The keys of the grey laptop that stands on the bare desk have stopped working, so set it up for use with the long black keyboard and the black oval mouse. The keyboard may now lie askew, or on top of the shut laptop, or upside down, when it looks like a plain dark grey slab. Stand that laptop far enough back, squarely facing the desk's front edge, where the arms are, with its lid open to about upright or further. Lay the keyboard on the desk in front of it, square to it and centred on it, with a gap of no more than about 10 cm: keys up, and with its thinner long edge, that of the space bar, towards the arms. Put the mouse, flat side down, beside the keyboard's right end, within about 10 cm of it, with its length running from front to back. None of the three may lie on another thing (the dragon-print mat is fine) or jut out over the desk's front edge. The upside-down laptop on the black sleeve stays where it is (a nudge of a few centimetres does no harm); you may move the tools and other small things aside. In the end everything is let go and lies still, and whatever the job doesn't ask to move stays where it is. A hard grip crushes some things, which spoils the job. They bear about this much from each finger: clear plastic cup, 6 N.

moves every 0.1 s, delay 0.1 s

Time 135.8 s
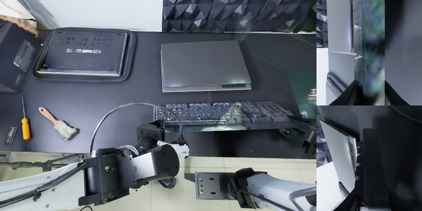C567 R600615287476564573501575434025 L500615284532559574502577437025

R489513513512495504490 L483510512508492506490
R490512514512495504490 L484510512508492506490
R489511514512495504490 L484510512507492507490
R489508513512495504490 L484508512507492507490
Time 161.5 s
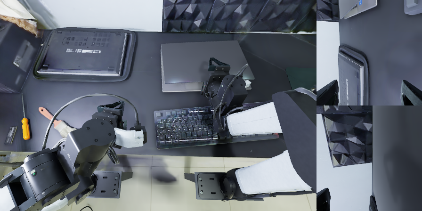C567 R547620341496526597501597474085 L471609292522556580501582442067

R502504500
R501504500
R501504499
R500504499
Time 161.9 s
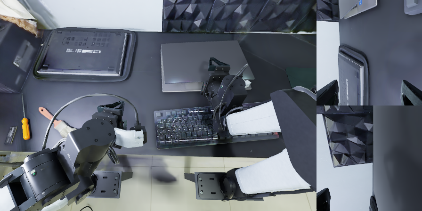C567 R547619341496525597501597475085 L471609292522556580501582442067

R500504499
R501504499
R501504498
R501504498
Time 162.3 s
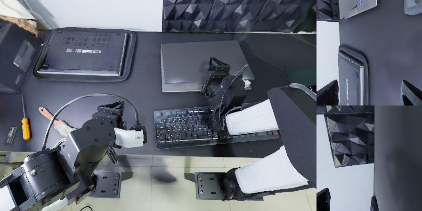C567 R547619341496523597500597477085 L471609292522556580501582442067

R500504497
R501504497
R500504498
R500504498
R500504497
R501504498
R501501498
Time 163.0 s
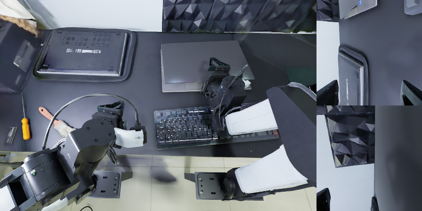C567 R547619341496523597500597477085 L471609292522556580501582442067

R501498498
R500495499499499500500
R500492499
R500488499501499500500
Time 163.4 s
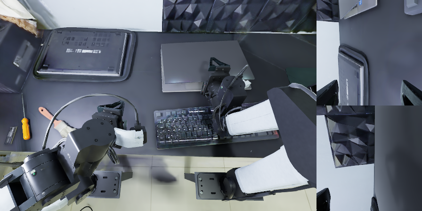C567 R547619341496524597500597476085 L471609292522556580501582442067

R500485500
R499480502504499500500
R499476503505499500500
R499471505506499500500
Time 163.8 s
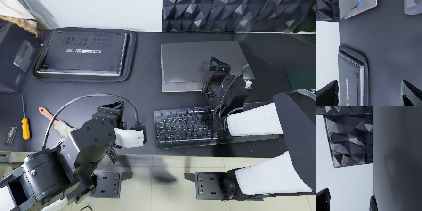C567 R547619340497526597501597474085 L471609292522556580501582442067

R499466507508499500500
R499461509508499500500
R499457512509499500500
R499453515509499500500
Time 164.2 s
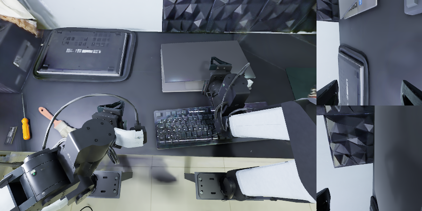C567 R547617340497527596501596473085 L471609292522556580501582442067

R499449518510499500500
R499444521511499501500
R499439525512499501500
R498434529514499501500
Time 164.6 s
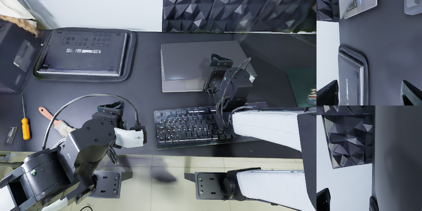C567 R547614342497531595501595469085 L471609292522556580501582442067

R498430531515499501500
R498428532515499501500
R498432527516498501500
R498428528518498501500
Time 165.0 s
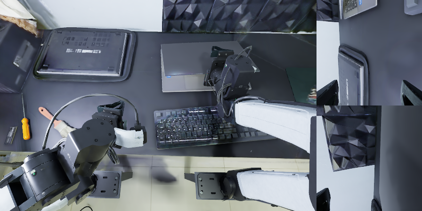C567 R547611347498534594502594466085 L471609292522556580501582442067

R498432523518498501500
R497427529519498502500 L508504493
R497429526520498502500 L508504493
R497431524521498502500 L505504495
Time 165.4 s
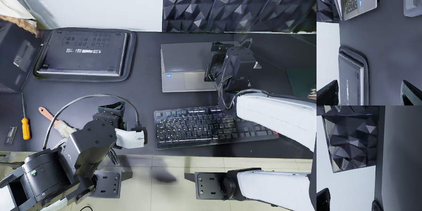C567 R547608350498536593502593464085 L475609290526556579499582443067

R497428528521498502500 L504508493500496500500
R498431526520498502500 L502507495500496501494
R498432525520498502500 L501508496499496501494
R497432529520498502500 L502511494499494501500
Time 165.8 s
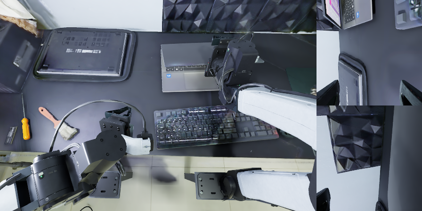C567 R547605352497534594502594466085 L477610288526555579499582443062

R497431534519499502500 L509513487500495501500
R497433533519499502500 L508512488500496502500
R498432536518499502500 L506512489500494501500
R498435538516499502500 L506510489501492500500
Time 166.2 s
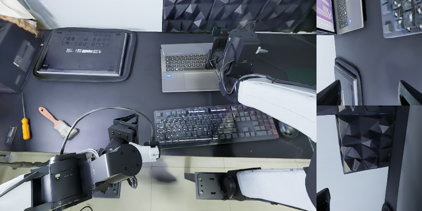C567 R546600358497532595502595468085 L481613284525557578497581441062

R498436544515499502500 L514511484502494499491
R499440546513499502500 L516510483502493499491
R499449545510498501500 L516505485503492497493
R499457543508498501500 L518502485503491495500
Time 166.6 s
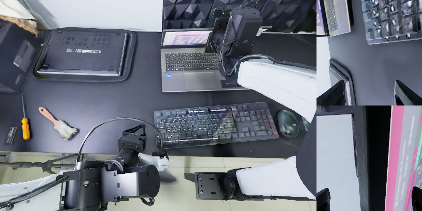C567 R546590371497527596501596473085 L488620276523559577493580441052

R500463542507498501500 L518502485503492495500
R500468541505499501500 L518504485503492496500
R501473540504499501500 L516506487503493496500
R501476538504499500500 L515507489503494497500
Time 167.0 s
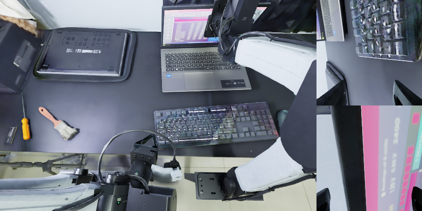C567 R545586383497527596501596473085 L496623270522559578496580441051

R501480534503499501500 L512508494503495497500
R502482531503499500500 L511509498504496498500
R502483521503499500500 L507505501504496498500
R502485519503499500500 L508506502504497498500
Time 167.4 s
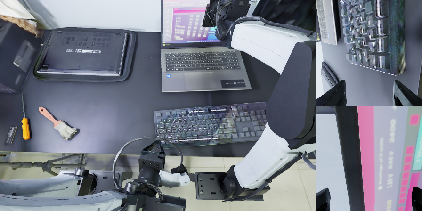C567 R545585392497526596501596474085 L499628268520559579499580440051

R502488518 L509506503504498498500
R502490517 L507505503504499499500
R501492515 L506505504504499499500
R501493512 L504504505504499500500
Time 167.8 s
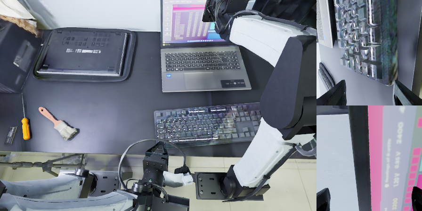C567 R545584396497525597501597475085 L502630267521558578501580440051

R501493512 L503506505504499501500
R501494511500498500500 L501507505504500502500
R501495509 L499505505504499503500
R501496510 L497502505504499503500
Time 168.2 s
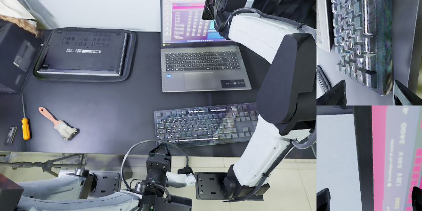C567 R545584398497525597501597475085 L505632267523558578503580440051

R501498510 L494502506504499504500
R500500510 L494500506504499504500
R500500507 L493500506504499504500
R500500505 L493500506504499505500
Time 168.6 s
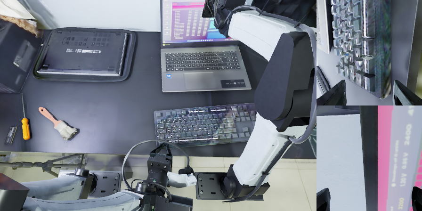C567 R545583400497524597501597476085 L505632267523558578503580440051

R500499504 L493501505504499504500
R500500504 L494501504503499504500
R500499504 L495500502502500503500
R500500503 L496500501
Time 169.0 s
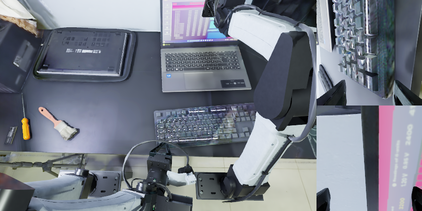C567 R545583401496524597501597476085 L504632268521556580502582443051

L498500500
hold
R499503499
R500503499
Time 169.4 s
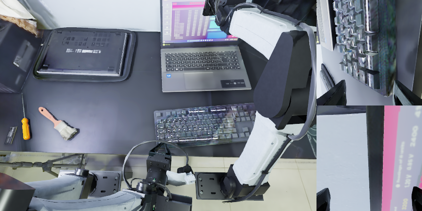C567 R545583401496524597501597476085 L503632269520556581501582443051

R500503499
R500503499
R500503499
R500502499
R500503500
R500501490 L500502502
R500498481 L500505505
R501496472 L500505507
R501482466 L503504507
R501464465504500501500 L505502506
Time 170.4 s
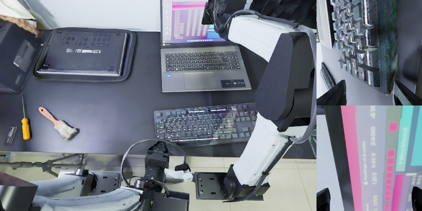C567 R545591396496532595502595468085 L501634271519555581499583444051

R502458464504501501500 L505501505
R503462463501501501500 L504500506
R504474461496501501500 L503499507
R506484460491501501500 L502498509
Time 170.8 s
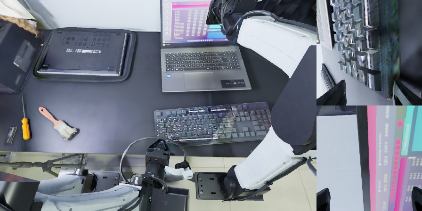C567 R546580386496530595502596470085 L502634272519555581499583444051

R507489459489501501500 L502497509
R508492457487501501500 L502498509
R507493456487501501500 L502498509
R507494455486501501500 L502499509
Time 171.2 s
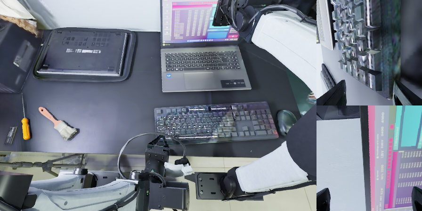C567 R549576377497539592502592461085 L502634275519556581499582443051

R506496454486501501500 L502499509
R506496454486501501500 L502499508
R506495454486501501500 L502499508
R506493454486501501500 L503498508
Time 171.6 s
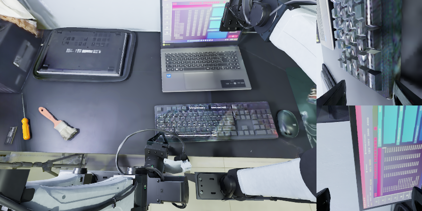C567 R551575366498550586502586450085 L501634277519556581499582443051

R507489455487501501500 L503498509
R506485455488501501500 L503498507499500497500
R506483454489500501500 L503499506499500497500
R506484453488500501500 L504498503499500497500
